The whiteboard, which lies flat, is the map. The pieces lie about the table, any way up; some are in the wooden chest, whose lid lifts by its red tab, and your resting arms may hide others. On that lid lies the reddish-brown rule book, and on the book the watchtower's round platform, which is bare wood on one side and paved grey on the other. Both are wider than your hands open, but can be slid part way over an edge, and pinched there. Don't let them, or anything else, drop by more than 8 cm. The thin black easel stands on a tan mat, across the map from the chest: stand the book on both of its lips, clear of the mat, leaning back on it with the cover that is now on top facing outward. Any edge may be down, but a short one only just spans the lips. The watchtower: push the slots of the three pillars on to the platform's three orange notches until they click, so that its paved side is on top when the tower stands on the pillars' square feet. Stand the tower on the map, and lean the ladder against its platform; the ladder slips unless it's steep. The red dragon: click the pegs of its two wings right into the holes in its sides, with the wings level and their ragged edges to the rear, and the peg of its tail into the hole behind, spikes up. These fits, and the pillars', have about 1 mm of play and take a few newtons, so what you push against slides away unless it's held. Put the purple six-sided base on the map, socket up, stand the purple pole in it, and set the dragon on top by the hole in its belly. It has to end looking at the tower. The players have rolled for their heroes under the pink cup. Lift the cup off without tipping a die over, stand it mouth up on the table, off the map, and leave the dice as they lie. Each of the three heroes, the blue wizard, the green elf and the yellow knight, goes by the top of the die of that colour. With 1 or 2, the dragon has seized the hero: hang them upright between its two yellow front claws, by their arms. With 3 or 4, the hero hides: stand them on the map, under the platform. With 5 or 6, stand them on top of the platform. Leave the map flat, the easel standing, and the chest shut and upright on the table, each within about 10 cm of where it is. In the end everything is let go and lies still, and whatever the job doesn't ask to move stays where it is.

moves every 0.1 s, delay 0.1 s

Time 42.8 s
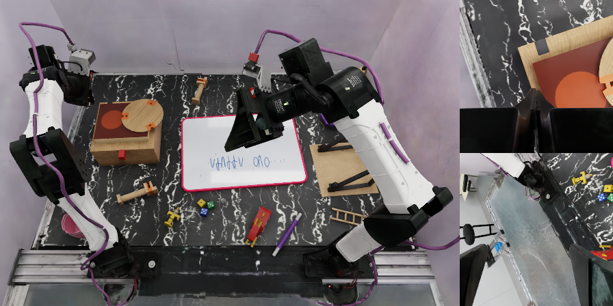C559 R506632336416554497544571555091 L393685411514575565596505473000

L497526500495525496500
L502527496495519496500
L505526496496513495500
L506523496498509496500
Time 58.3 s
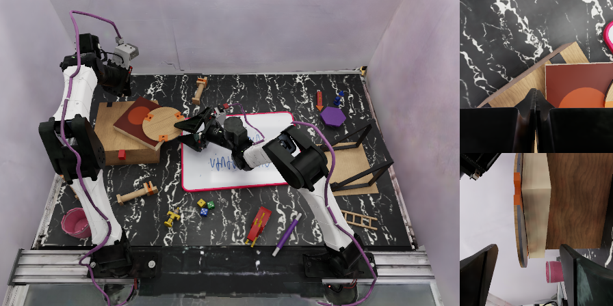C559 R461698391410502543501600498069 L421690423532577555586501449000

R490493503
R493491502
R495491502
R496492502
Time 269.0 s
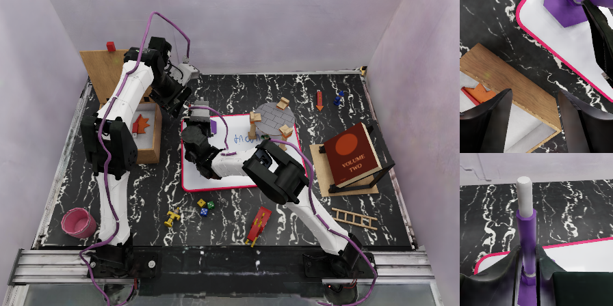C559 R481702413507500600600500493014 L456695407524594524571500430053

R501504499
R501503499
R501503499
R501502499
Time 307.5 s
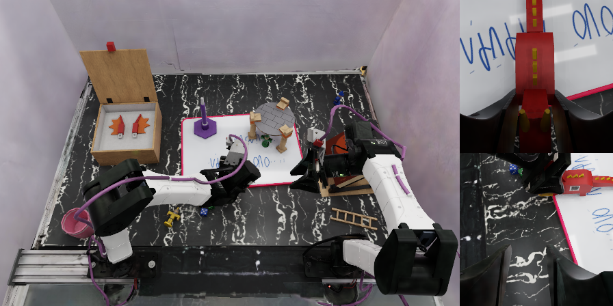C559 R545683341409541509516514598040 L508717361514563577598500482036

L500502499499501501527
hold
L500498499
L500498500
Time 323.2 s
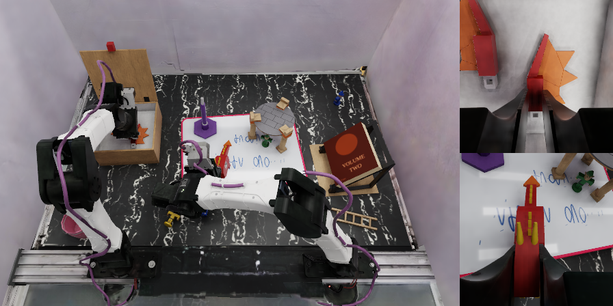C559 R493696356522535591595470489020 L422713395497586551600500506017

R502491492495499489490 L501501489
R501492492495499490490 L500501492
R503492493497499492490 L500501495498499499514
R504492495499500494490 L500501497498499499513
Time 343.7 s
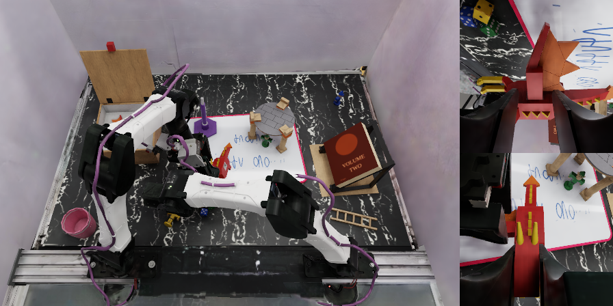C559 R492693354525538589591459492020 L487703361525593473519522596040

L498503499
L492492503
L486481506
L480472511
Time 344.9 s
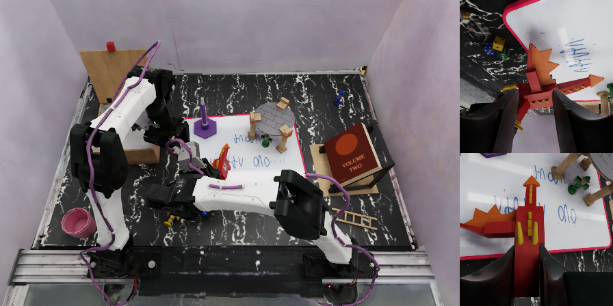C559 R492693353516538591591458502020 L468694369513597481537513592040

R464463500501473518490 L456503527518527508500
R463475499501472516490 L456502530519527508500
R462482498500471515490 L456501532521527508500
R461482498500470516490 L456500531521527508505
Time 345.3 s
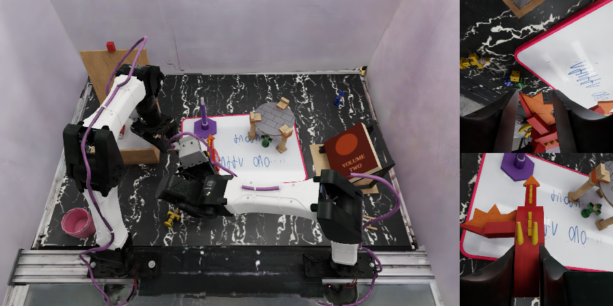C559 R488684353493537593592467520020 L455696373503599490557507582040

R461477498501469517490 L456499530521527508505
R461472498501468519490 L456497530522527508506
R461468499502468521490 L456496532523527509500
R461466498502468522490 L456496533523527509500
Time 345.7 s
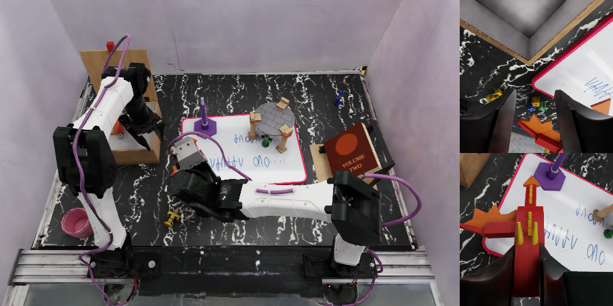C559 R481684352469538587587473542020 L443698378497600502574501567046

R460465495502467522490 L456495535523527509500
R460465493503467522490 L455495536523527509500
R460465491503466523490 L455495537524527510500
R461466490504466523490 L456494537524528510500
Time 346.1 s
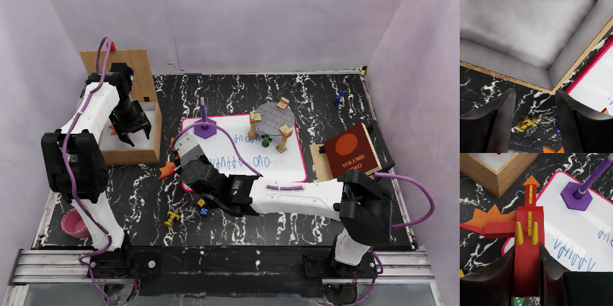C559 R474682353445536576576483563020 L429700383494598518589497546047

R462465489504465524490 L457491539525528510500
R464465488505465524490 L459489541525527509500
R466464487505466524490 L463489540524526508500
R471465486506471523490 L472488536522522506500
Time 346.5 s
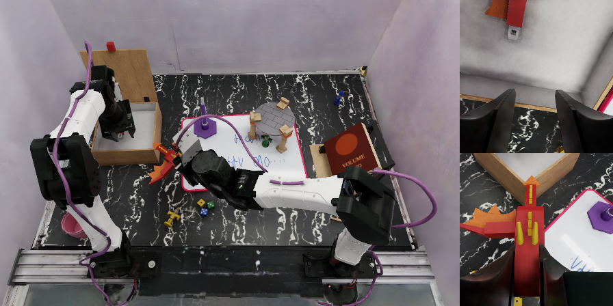C559 R469682353429532563564491577020 L417702387492595531596499527047

R474473485506476520490 L483490533518517505500
R478481486506481517490 L491491530516512503500
R481488487506484515490 L495492528514509502500
R484491490505487513490 L495494525512506501500
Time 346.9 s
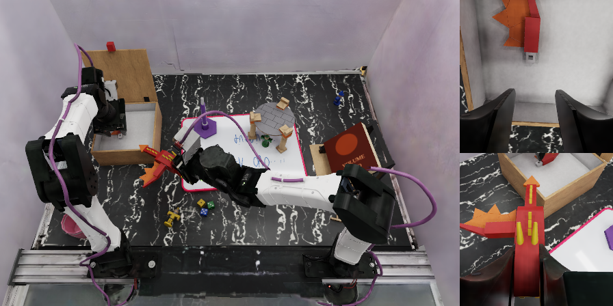C559 R465681352419526553554496584020 L412703392494592540599501513047

R486490492505488512490 L494495523511505501500
R487487493505489513490 L494496522510504500500
R488485494506489513490 L495499522509503500500
R488486494506490513490 L495500521509503500500
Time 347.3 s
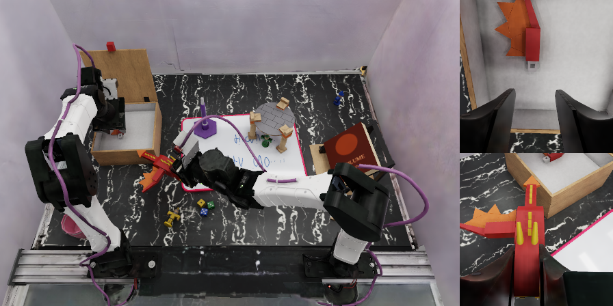C559 R464685351417526550551497586020 L411703394495590543600501510047

R489485493506490513490 L496502520508503500500
R489482493505490512490 L497502518507502500500
R490479493505490512490 L497501517507502500500
R490477493505491512490 L498500517507501499500
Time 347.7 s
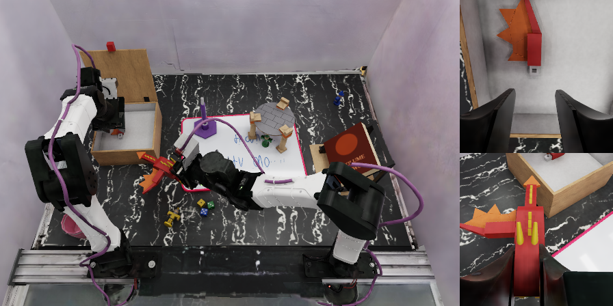C559 R464688351417525549550497586020 L410703395495589545600501508047

R490476494505491512490 L498499516507501499500
R490477494505491512490 L498499516507501499500
R491477494505492512490 L498499514506501500500
R491478494505493511490 L498499511504501500500
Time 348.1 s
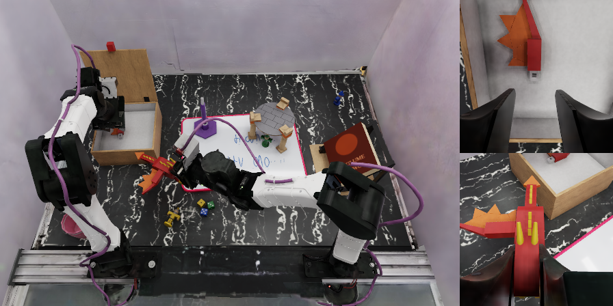C559 R463687351415523547548498588020 L410703397496588547600501508047

R491479495505494510490 L499499508
R492479496504496509490 L500498504
R494482499503498507490 L499497502
R497488500502500505490 L499496501
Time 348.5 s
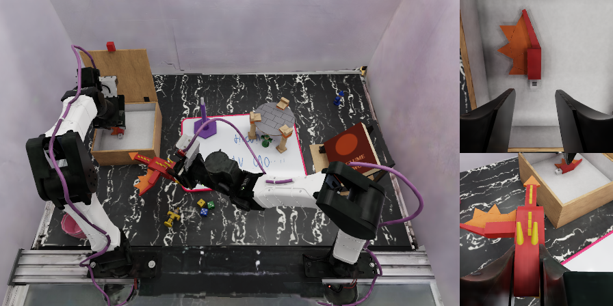C559 R462684350411517543543498590020 L410704399496587549600500507047

R499493501 L499497501
R500497501 L500497501
L500497501
L500497501
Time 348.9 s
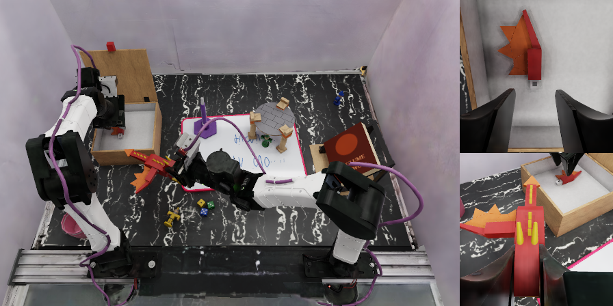C559 R461681350410512543543498590020 L410704399496587549600500507047

R501502500 L500497501
R501502500 L500497501
R501502500 L500497501
R501502501 L500498500
R501502501
R501502501
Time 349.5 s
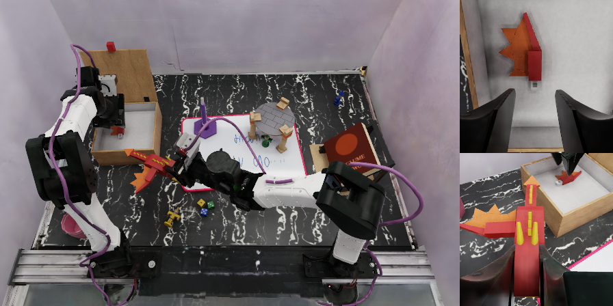C559 R461682350411513543543498590020 L409703399496587550600500507047

R501502500
hold
hold
R501502501
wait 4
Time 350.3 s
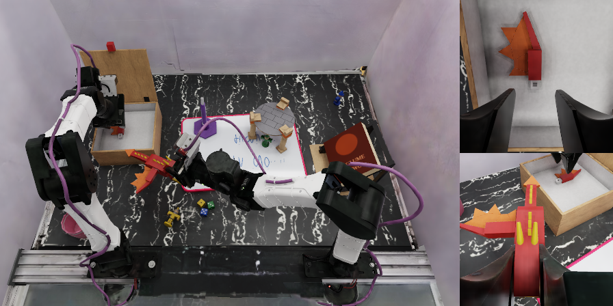C559 R461682350411513543543498590020 L410703399496587550600500507047

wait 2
L499507505
L499513509
L499517512
L499517512
L499515513
L498511514
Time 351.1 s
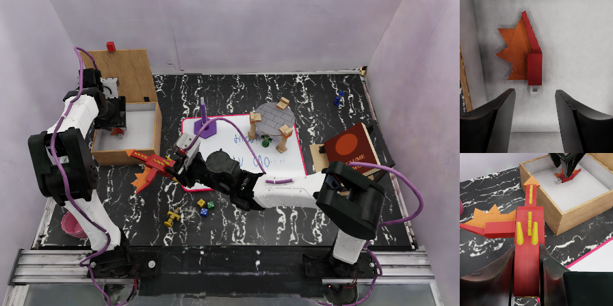C559 R461682350411514543543498590020 L409708400497588547600500507047

L498510514
L499510512
L499510512
L499509512
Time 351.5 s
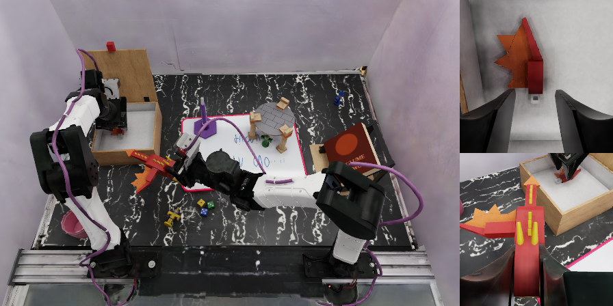C559 R461682350411514543543498590020 L409710401496588548600500507047

L499508511
L499508511
L499507510
L499506510
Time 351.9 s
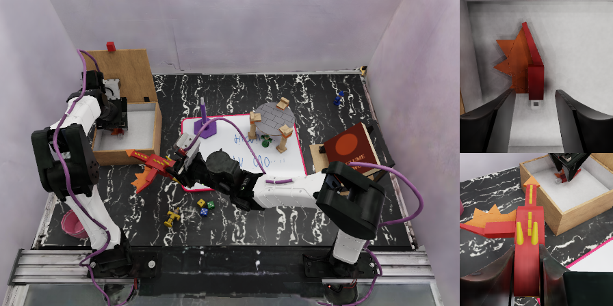C559 R461682350411514543543498590020 L409711402496588548600500507047

L499505509
L499504508
L499503508
L500503508
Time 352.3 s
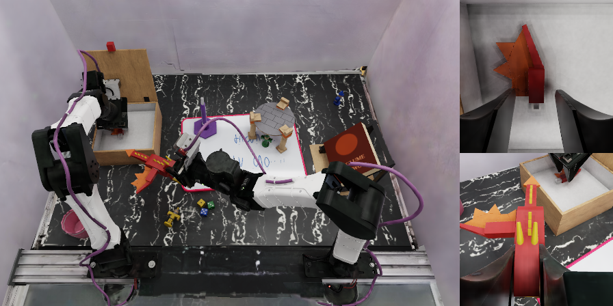C559 R461682350411514543543498590020 L409712403496588548600500507047

L500503507
L499503506
L499501505
L500500503
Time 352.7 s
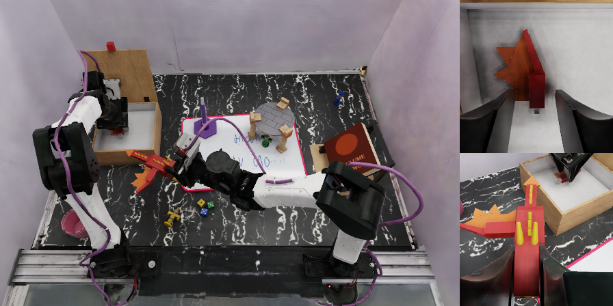C559 R461682350411514543543498590020 L409713404496587549600500507047

hold
hold
hold
hold
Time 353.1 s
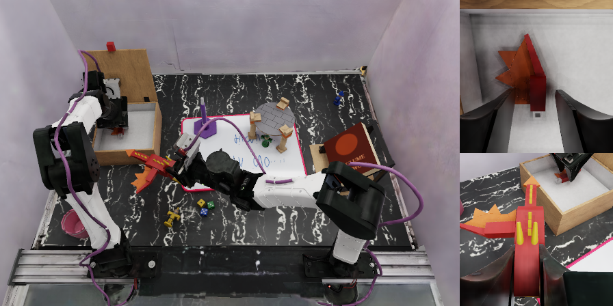C559 R461682350411514543543498590020 L408713405496587550600501507047

L501500499499501500460
L501500499499501500460
L501500499499501500465
L501501498499501500484
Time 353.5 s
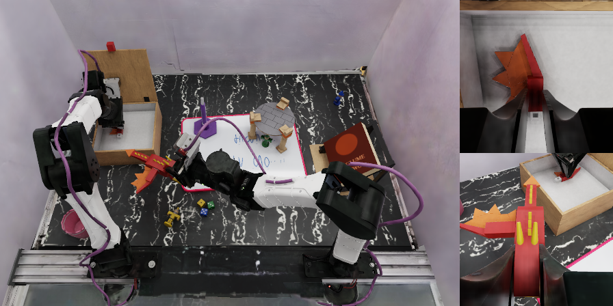C559 R461682350411514543543498590020 L408712405495586550600501507017

L501502498499501500484
L501502498499501500484
L501501498
L501501498
L501501498
L501501498
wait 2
L501500489
L502499479
L502499471
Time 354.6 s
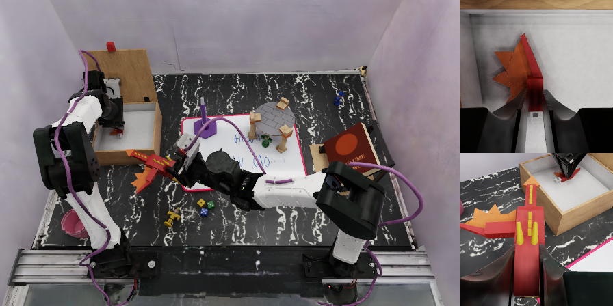C559 R461682350411514543543498590020 L408713405496587550600501507017

L502500465
L501500472
L500500477
L500500481
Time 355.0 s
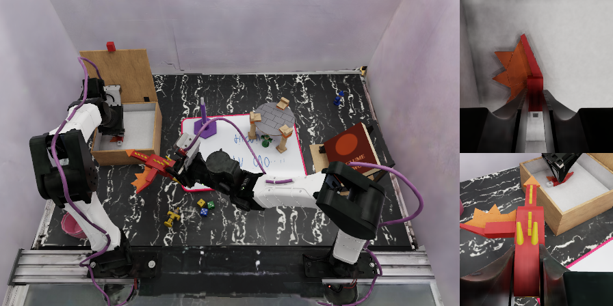C559 R461682350411514543543498590020 L410713397496587549600501506017

L500500482
L499500482
L499501484
L498500486
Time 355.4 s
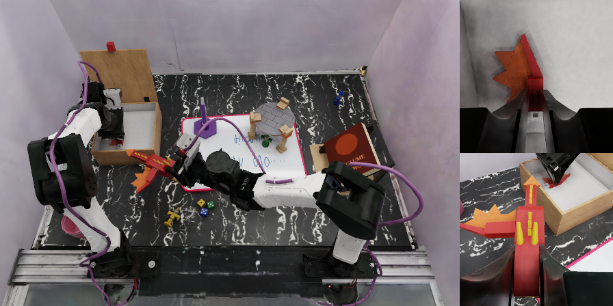C559 R461682350411514543543498590020 L411713393496587549600502506017

L498501488
L497501491
L497501491500499499514
L497501491500499499513
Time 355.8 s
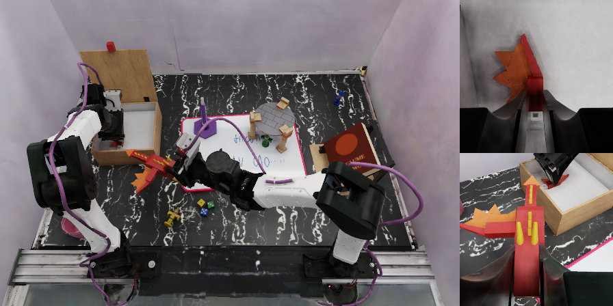C559 R461682350411514543543498590020 L411713393496587550600502506017

L497501492500499499512
L497497495
L498496498
L500496500
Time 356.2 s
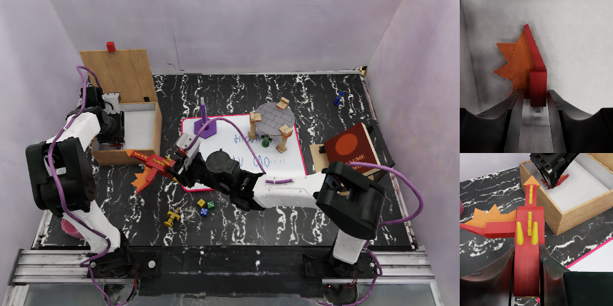C559 R461682350411514543543498590020 L410714390496587548600501507029

L501497501
L501500502494500499500
L501502502486500499500
L501502503480500499500
